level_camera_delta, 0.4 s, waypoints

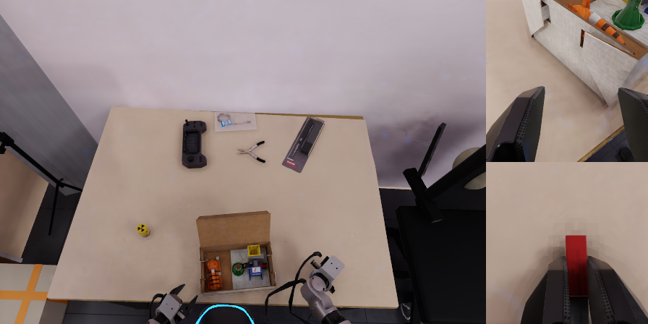R 313 1078 187, 53 67 52, 71 -2 -71, 13. L -154 1034 102, 54 43 72, 80 1 -60, 50. Camera 1098, 1 87 48, 100 -2 0

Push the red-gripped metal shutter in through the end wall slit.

R483496497499465502488 L500500501500501499500
